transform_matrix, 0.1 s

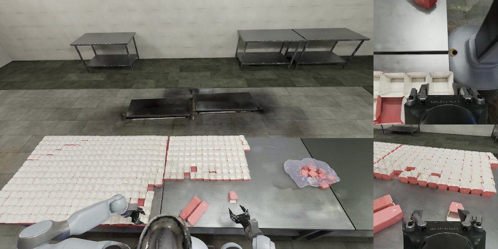R 304 -343 186, 79 21 -58, 25 -97 0, 76. L 257 269 67, -1 -34 -94, -100 0 1, 51. Camera -47 -65 1322, 70 3 -72, 2 -100 -2
right matrix: 0.561 0.251 0.789 0.304 0.145 -0.968 0.205 -0.343 0.815 0.000 -0.579 0.186; gripper: 0.076
left matrix: 0.003 -1.000 -0.008 0.257 -0.942 0.000 -0.336 0.269 0.335 0.008 -0.942 0.067; gripper: 0.051

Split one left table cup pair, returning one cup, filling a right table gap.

right matrix: 0.549 0.308 0.777 0.319 0.177 -0.951 0.252 -0.303 0.817 -0.001 -0.577 0.181; gripper: 0.068
left matrix: 0.000 -1.000 -0.002 0.260 -0.941 0.001 -0.337 0.267 0.337 0.002 -0.941 0.106; gripper: 0.048
